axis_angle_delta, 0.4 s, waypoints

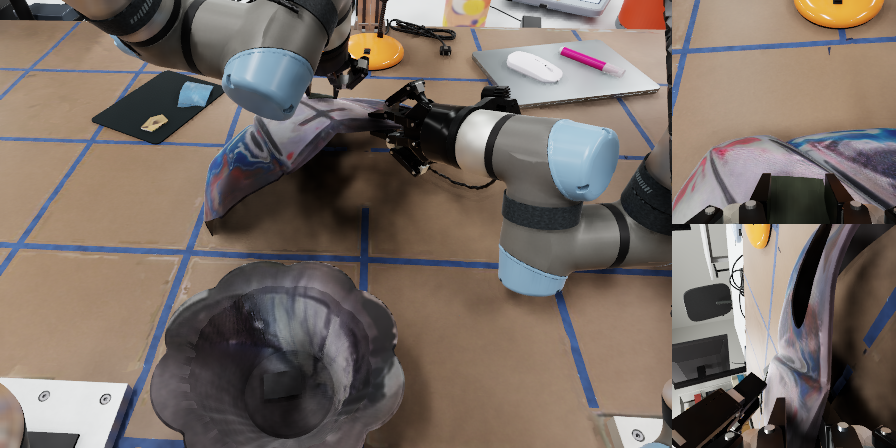R 507 -15 87, 67 66 -34, -33 -15 -93, 22. L 573 75 100, 56 4 -83, -2 -100 -6, 38. Camera -68 11 481, 68 5 -73, 6 -100 -1

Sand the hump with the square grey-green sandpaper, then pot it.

right gripper: 0.0
left position: 0.9 -1.2 -0.5; rotation: 0.72 0.66 0.21 3.6; gripper: 0.0
